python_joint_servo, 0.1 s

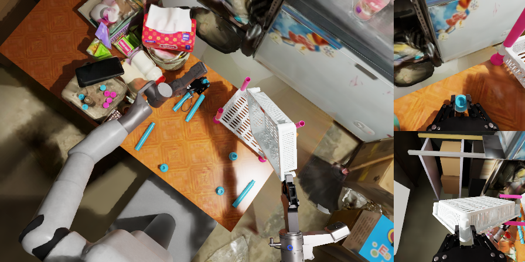R joints -2 41 9 -124 142 21 -26, 472 -171 405, 76 65 6, 7 0 -100, 21. L joints -37 26 34 -56 -28 30 -16, 660 229 34, 70 -31 -64, -41 -91 0, 21. Camera 346 38 1150, 11 8 -99, 60 -80 0
right.servo_j([-0.035, 0.710, 0.153, -2.157, 2.480, 0.368, -0.453])
right.gripper.move(0.021)
left.servo_j([-0.640, 0.446, 0.594, -0.985, -0.480, 0.519, -0.274])
left.gripper.move(0.021)

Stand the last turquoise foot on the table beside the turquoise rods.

right.gripper.move(0.000)
left.servo_j([-0.623, 0.478, 0.568, -1.071, -0.505, 0.581, -0.263])
left.gripper.move(0.014)
